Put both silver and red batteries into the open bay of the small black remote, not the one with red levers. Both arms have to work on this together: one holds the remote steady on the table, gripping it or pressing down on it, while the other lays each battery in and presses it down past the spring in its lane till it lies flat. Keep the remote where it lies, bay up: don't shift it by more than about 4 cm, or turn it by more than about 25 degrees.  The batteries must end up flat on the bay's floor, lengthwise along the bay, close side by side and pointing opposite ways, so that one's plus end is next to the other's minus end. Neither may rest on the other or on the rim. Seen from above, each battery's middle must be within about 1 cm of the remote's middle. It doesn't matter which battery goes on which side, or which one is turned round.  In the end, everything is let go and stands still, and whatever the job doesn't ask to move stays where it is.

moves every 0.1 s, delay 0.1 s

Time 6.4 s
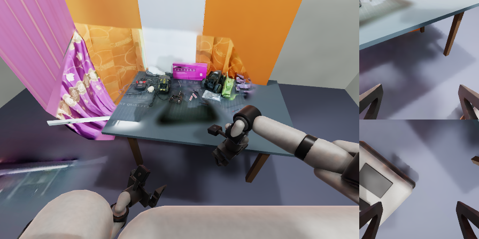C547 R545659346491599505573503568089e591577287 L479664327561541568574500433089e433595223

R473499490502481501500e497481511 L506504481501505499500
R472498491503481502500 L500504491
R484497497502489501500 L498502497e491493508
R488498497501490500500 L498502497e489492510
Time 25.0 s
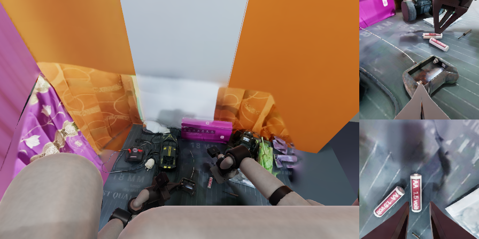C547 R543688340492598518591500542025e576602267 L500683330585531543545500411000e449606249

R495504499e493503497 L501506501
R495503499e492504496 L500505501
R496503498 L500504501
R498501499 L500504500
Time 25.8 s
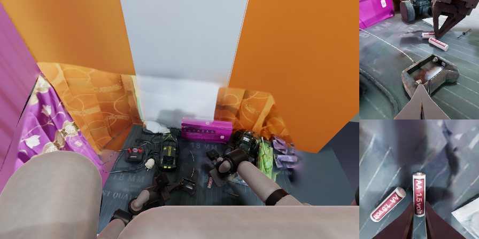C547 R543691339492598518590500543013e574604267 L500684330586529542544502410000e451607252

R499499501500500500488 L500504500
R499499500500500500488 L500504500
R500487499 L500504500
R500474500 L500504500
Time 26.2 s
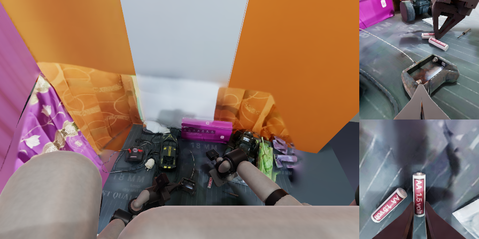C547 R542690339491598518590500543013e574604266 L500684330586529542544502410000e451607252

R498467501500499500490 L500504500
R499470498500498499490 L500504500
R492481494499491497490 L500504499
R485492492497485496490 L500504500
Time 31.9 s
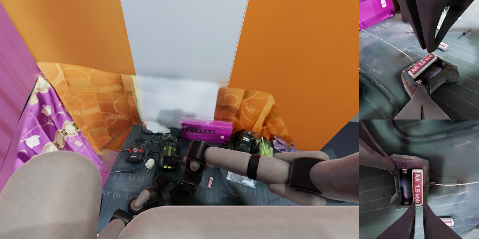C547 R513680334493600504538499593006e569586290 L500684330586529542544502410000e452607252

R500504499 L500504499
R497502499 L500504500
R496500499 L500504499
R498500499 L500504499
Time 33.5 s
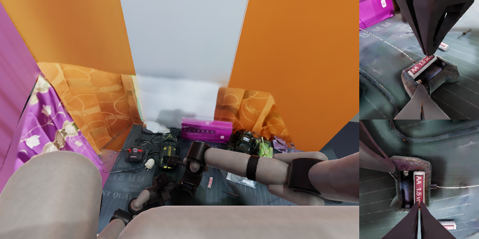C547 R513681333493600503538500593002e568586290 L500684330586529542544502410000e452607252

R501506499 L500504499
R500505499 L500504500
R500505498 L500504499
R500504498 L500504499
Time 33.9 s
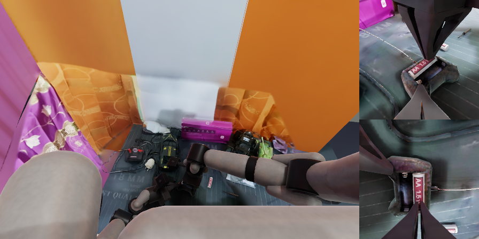C547 R513684333493600503537500593003e567587290 L500684330586529542544502410000e452607252

R500503499 L500504499
R500503500 L500504499
R499504500 L500504499
R499504500 L500504499
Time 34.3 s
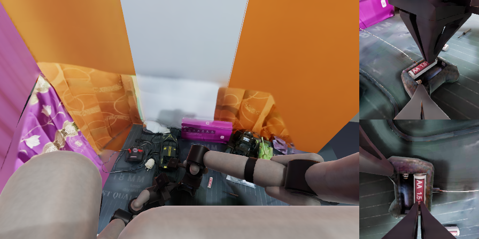C547 R513685333493600503537500593003e567587290 L500684330586529542544502410000e452607252

R499504500 L500504499
R499504499 L499504500
R500493499 L499504499
R502482499 L500504499
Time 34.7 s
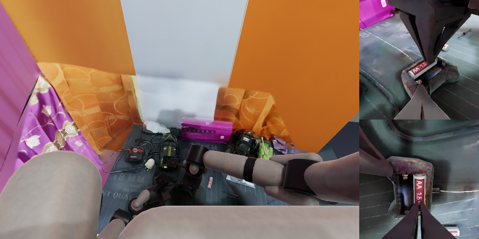C547 R513685333493600503537500593003e567586290 L500684330586530542544501410000e452607252

R510481500501492500500 L500504499
R521488503501484498500 L500504499
R527493503500482498500 L500504499
R528492506501482499500 L499504499
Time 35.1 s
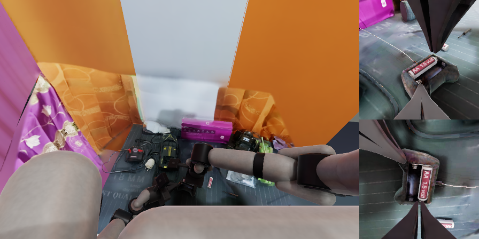C547 R515680332492600501523501597003e573581292 L500684330586530542544501410000e452607252

R525490506502482500500 L500504499
R525491504501482499500 L500504499
R524492503501482499500 L500504499
R522492504501482499500 L500504499
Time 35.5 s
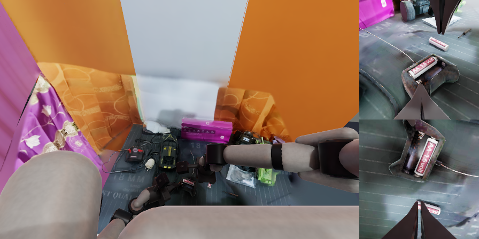C547 R523677333491600500497500600003e580572295 L500684330586530542544501410000e452607252

R518494504501482499505 L500504499
R514496503501482498505 L500504499
R511498502501482498507 L500504499
R511500502501482498506 L500504499
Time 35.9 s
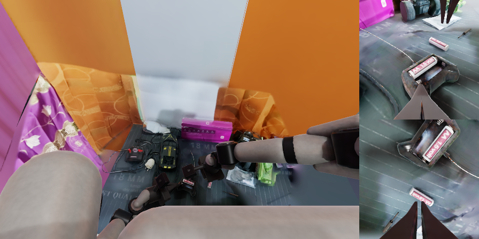C547 R527675333492600499470499595006e583565296 L500684330586530542544501410000e452607252

R510500502501482498508 L500504499
R509500502502482497506 L499504499
R507500502502482497508 L499504499
R505501502501482498505 L500504499
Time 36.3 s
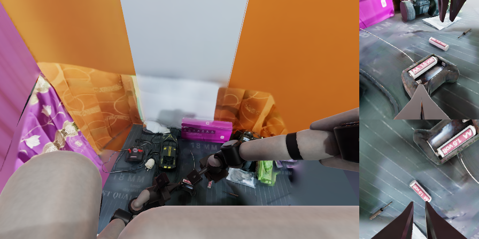C547 R531676333496600499443499582016e583562297 L500684330586530542544501410000e452607252

R502501502501482499508 L500504499
R502501502501482498506 L500504499
R502502501501482498508 L500504499
R501501501502482499505 L500504499
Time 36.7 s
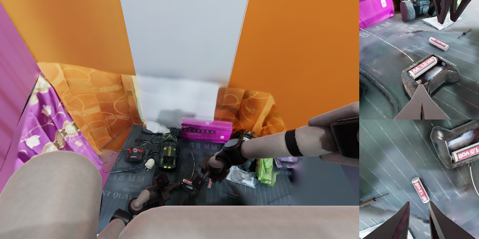C547 R532677333498600499424499565025e581560299 L500684330586530542544501410000e452607252

R502506502502482499505 L500504499
R502511502501483499500 L500504499
R500508502501489500500 L499504499
R497508498500493501500 L499504499
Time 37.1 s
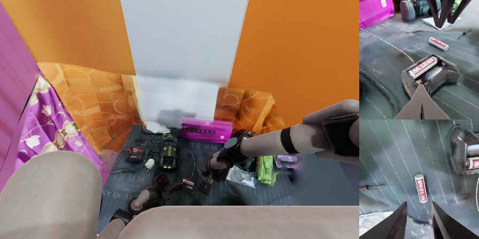C547 R533680334500600500411500546029e578560300 L500684330586530542544501410000e452607252

R498509498500494501500 L500504499
R500509499500494500500 L500504499
R499507499500495501500 L500504499
R498507499500495501500 L500504499
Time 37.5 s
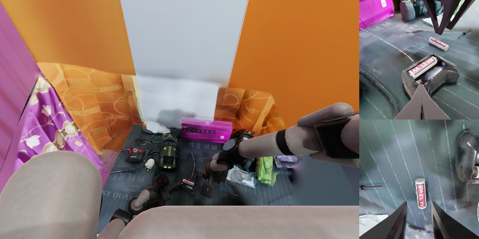C547 R533683334500600500408500540029e575562300 L500684330586530542544501410000e452607252

R499508499500495501500 L500504499
R498506499500496501500 L500504499
R497503499 L500504499
R497500500 L500504499
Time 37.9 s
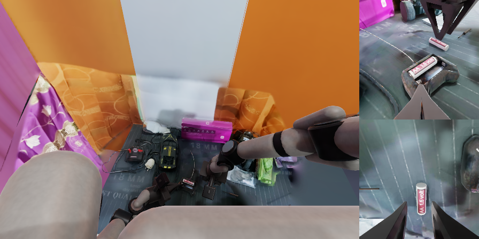C547 R533686334500600500406500535029e574564300 L500684330586530542544501410000e452607252

L500504499
L500504499
L500504499
L499504499
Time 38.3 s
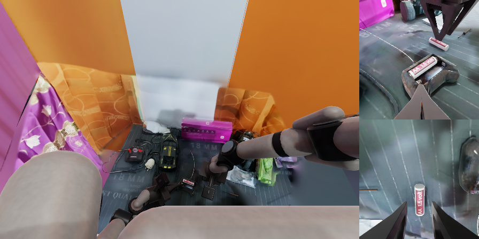C547 R532686333499600500406499534029e573564300 L500684330586530542544501410000e452607252

L500504499
L500504499
L500504499
L500504499
L499504499
L499504499
L500504499
R500507499500499500500 L500504499
R501513499500498499500 L500504499
R500514498 L500504499
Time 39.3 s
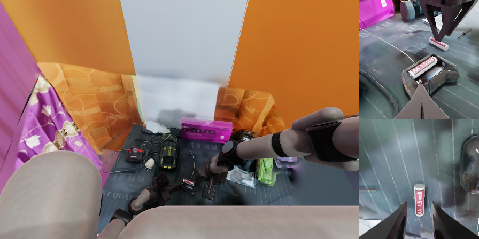C547 R533687334500600500406500533029e572565300 L500684330586530542544502410000e452607252

R496511498 L500504499
R495506502 L500504499
R496504503 L500504499
R496502502500500501470 L500504499
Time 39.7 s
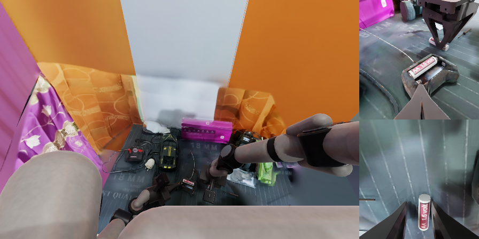C547 R533691333500600500405501532029e570568299 L500684330586530542544502410000e452607252

R497500501500500501470 L499504499
R498499502501501501485 L500504499
R498499502501501500492 L500504499
R498499501500500500489 L500504499
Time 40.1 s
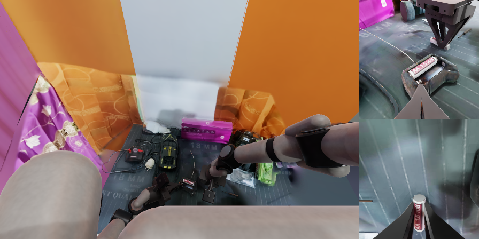C547 R533692333500600499405500532012e570568299 L500684330586530542544502410000e452607252

R498499501500500500489 L500504499
R500500502501501500489 L500504499
R500487502 L500504499
R499474501 L500504499
R503475502500506499490 L499504499
R510484505500514498490 L500504499
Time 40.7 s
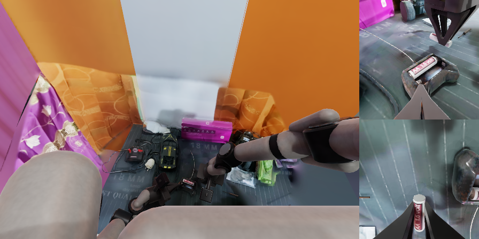C547 R530686333498600500406498533012e573565300 L500684330586530542544501410000e452607252

R509490500500517499490 L500504499
R503491498499516500490 L500504499
R500490500499516500490 L500504499
R499490503500517499490 L500504499
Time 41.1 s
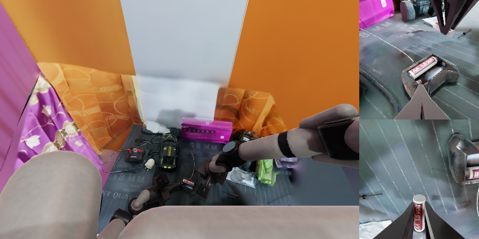C547 R531682333498600500415499553012e577562299 L500684330586530542544502410000e452607252

R499493501499517500490 L500504499
R497496499498517502490 L500503499
R498497500498518502490 L499504499
R496499496497518503490 L499504500
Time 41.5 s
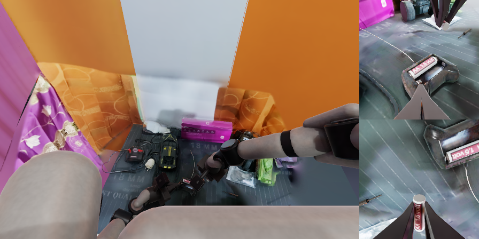C547 R530678335497600500430498572012e580562299 L500684330586530542544501410000e452607252

R494499497498518503490 L499504499
R494499498498518503490 L499504499
R493500498498518503490 L499504499
R493500498498518503490 L499504499
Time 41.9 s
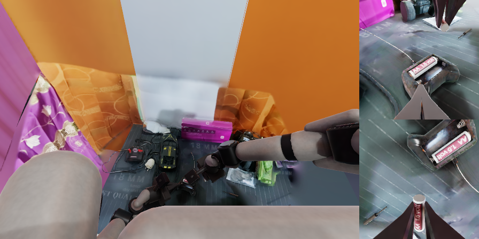C547 R528678334493600498451498587012e581564297 L500684330586530542544501410000e452607252

R492500498498518503490 L500504498
R492500498498518503490 L500503499
R488500498498518503490 L499504499
R483501498499518503490 L499503500
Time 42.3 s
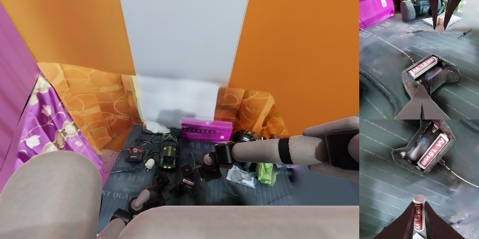C547 R524677335488599499479499598012e581569296 L500684330586530542544501410000e452607252

R479502498500517503490e493520493 L500503499
R472501497500517503490 L499504499
R471501496499517503490 L499503499
R472501496499517504490 L499504498
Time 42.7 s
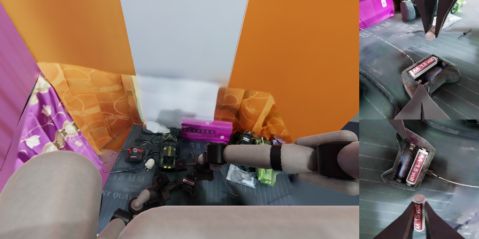C547 R518678335486599502501498600012e578575294 L500684330586530542544501410000e452607252

R473501497500517504490 L499503500
R476501497500516503490 L499503500
R481501495499510502490 L499503499
R483501496499509502490 L499503499
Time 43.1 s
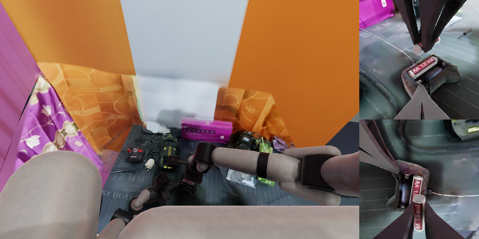C547 R510679335484598506524498597012e573583291 L500684330586530542544501410000e452607252

R487501498500510502490 L498503499
R487502498500509502490 L498503500
R491503495499506501490 L498503500
R494503496 L499503499
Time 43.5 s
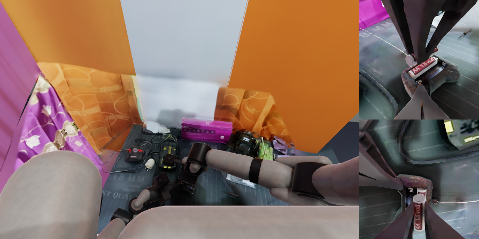C547 R506679335482598509536498593012e570588288 L500684330586530542544501410000e452607252

R499504496 L499503499
R502506496 L499503499
R502507496 L498503500
R502505497 L498503500
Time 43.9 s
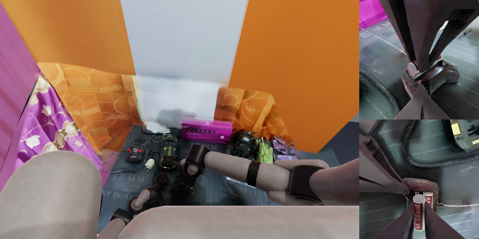C547 R505680333482598508537499593012e569589287 L500684330586530542544501410000e452607252

R500503499 L499503499
L499503499
L499503499
L499503499
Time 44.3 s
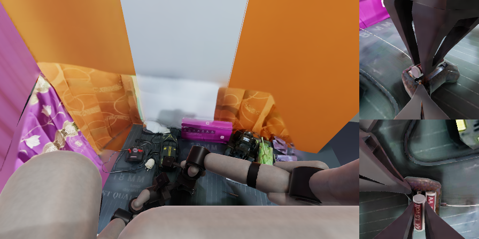C547 R505681332482598508538500593012e569589287 L500684330586530542544501410000e452607252

L498503500
L498503500
L499503499
L499503499
L499503499
L498503500
L498503500
L499503499
L499503498
L499503499
L498503500
R501503499500501500490 L498503500
R502507499499502501490 L499503499
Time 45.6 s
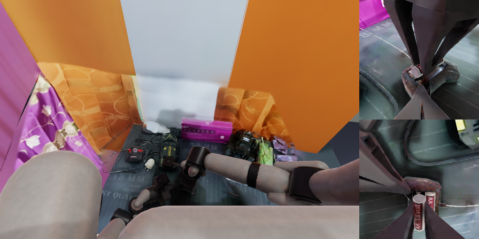C547 R505682333482598508538499593012e569589287 L500684331586530542544501410000e452607252

R502507498 L499503499
R501504498 L499503499
R500502498 L498503499
R502503498 L498503500
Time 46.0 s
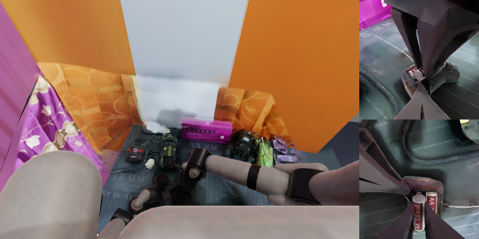C547 R506684332481598508539500592012e569590286 L500684331586530542544501410000e452607252

R502502499500500499514 L499503500
R501501500500500499511 L499503499
R501501500500500499509 L499504498
L499503499
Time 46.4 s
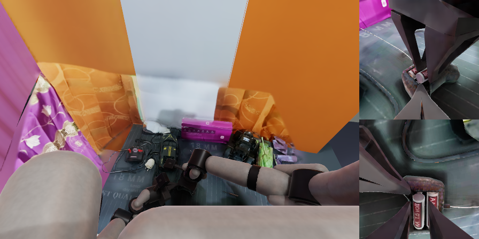C547 R506685332482598508539500592021e569590286 L500684331586530542544501410000e452607252

L499503499
L499503499
R500492500500500500507 L499503499
R500485500500500500507 L498503499
R498483501498500497505 L498503500
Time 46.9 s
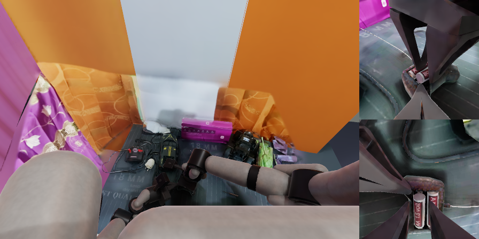C547 R506683332482598508539500592025e568590286 L500684331586530542544501410000e452607252

R500487502496500492500 L499503500
R497493500496499492489 L499503499
R492498498497499495488 L499504498
R497504497498500497484 L499503499
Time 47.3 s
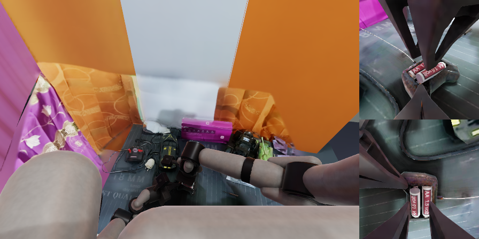C547 R506679333490599505540499592019e565588289 L500684331586530542544501410000e452607252

R500506497498500498491 L499503499
R501505498 L499503499
R498504498 L498503499
R497502498 L498503499
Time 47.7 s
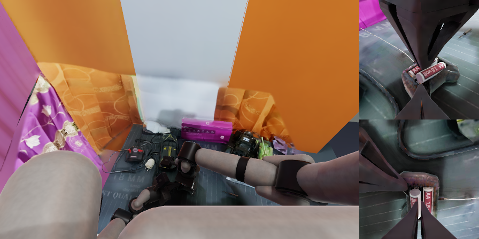C547 R507681333494600503540499591003e562588290 L500684331586530542544501410000e452607252

R497501497 L499503500
R498500498 L499503500
R498500498 L499503499
R498500499 L499504498
R498500499 L499503499
L499503499
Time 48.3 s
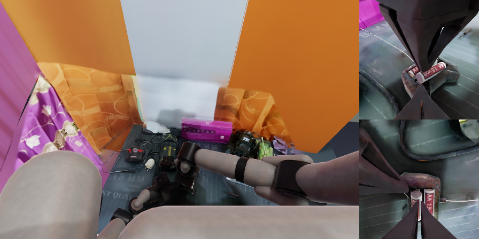C547 R506682332494600503540500591003e562588290 L500684331586530542544501410000e452607252

L499503499
L499503499
L498503499
L498503500
L499503500
L499503499
R500502499501499500500 L499504498
R499504497 L499504498
R500506497 L499503498
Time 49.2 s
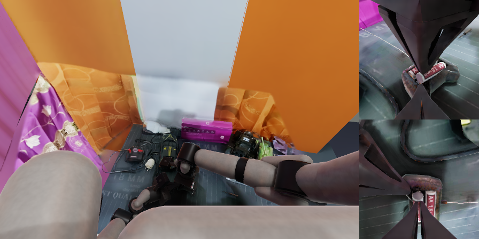C547 R505682332493600503539500592003e562588290 L500684331586530542544501410000e452607252

R501506498 L499503498
R500505499 L499503499
R501505499 L498503500
R501505498 L498503500
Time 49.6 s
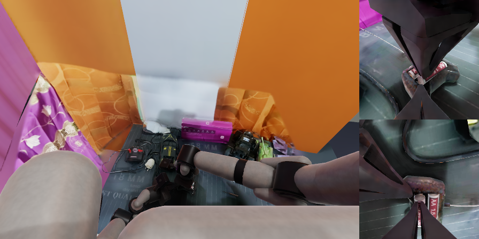C547 R505684332493600503539500592003e561589289 L500684331586530542544501410000e452607252

R501505498 L499503499
R501504499 L499503499
R501504500 L499503499
R501504500 L499503499
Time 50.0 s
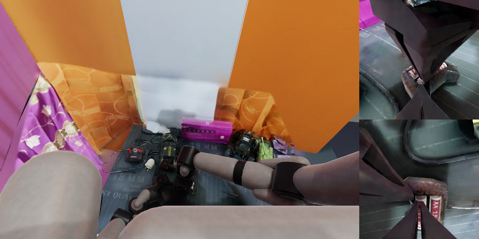C547 R505685331493600503539500592003e560589289 L500684331586530542544501410000e452607252

R501504499 L499503499
R502496499 L499503499
R502488499 L498503500
R502479499500500500515 L498503500
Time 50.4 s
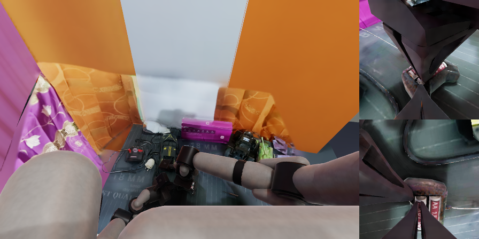C547 R504684331493600503539500592003e561589289 L500684331586530542544501410000e452607252

R504477500500500500515 L499503498
R506476504501501499531 L499504498
R507476503501501498524 L499503499
R505485502500501499513 L499503499
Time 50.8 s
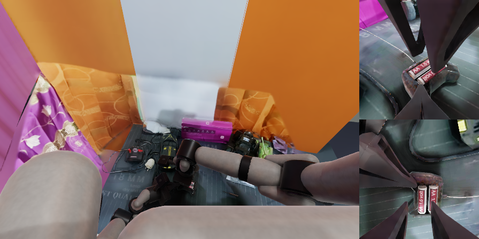C547 R504675331492600503538500592033e565587290 L500684331586530542544501410000e452607252

R504494503 L499503499
R505499501 L499503499
R504500500 L499503499
R505500500 L499503499
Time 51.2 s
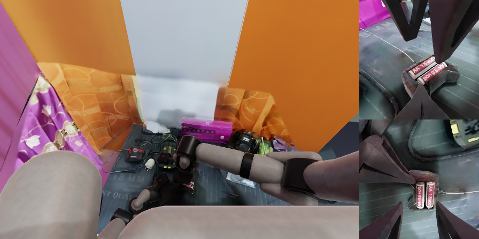C547 R504672332492600504538500592040e566587290 L500684331586530542544501410000e452607252

R504500500 L499503499
R504500499 L499503499
L499503500
L498503500
L499503499
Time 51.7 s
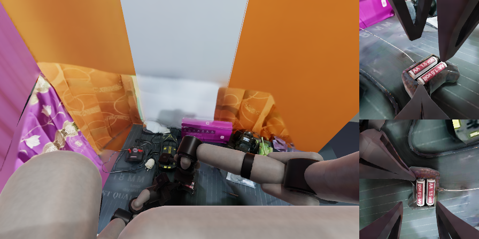C547 R505672331493600503539500592040e567586290 L500684331586530542544501410000e451606251

L499503498
L499503498
L498503499
L498503500
R500490501500500500507 L498493500
R500480501500500500507 L499484499
R499474502501500500511 L488474495500499500525
R500474503501500500508 L477476486499500500525
R501486501501500500505 L477485484499500500540
